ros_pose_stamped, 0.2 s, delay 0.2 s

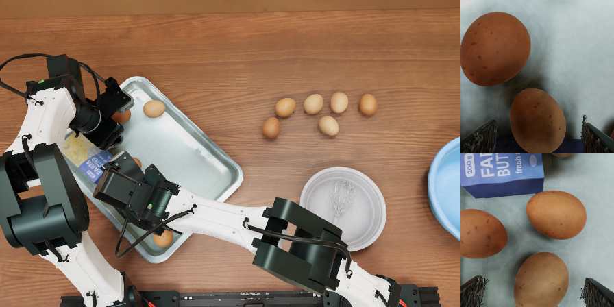R 252 244 55, 42 37 -83, 65 -76 -1, 65. L 389 316 50, 12 -13 -98, -67 -74 1, 60. Camera 27 33 898, 34 0 -94, -3 -100 -1
right_pose: {position: {x: 0.2521, y: 0.2440, z: 0.0549}, orientation: {x: -0.897, y: -0.331, z: -0.275, w: 0.105}}
right_gripper: {position: 0.0649}
left_pose: {position: {x: 0.3893, y: 0.3161, z: 0.0497}, orientation: {x: 0.929, y: -0.359, z: 0.079, w: 0.039}}
left_gripper: {position: 0.0599}

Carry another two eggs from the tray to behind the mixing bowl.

right_pose: {position: {x: 0.2594, y: 0.2369, z: 0.0308}, orientation: {x: -0.899, y: -0.335, z: -0.266, w: 0.094}}
right_gripper: {position: 0.0655}
left_pose: {position: {x: 0.3914, y: 0.3122, z: 0.0322}, orientation: {x: 0.924, y: -0.373, z: 0.079, w: 0.040}}
left_gripper: {position: 0.0607}
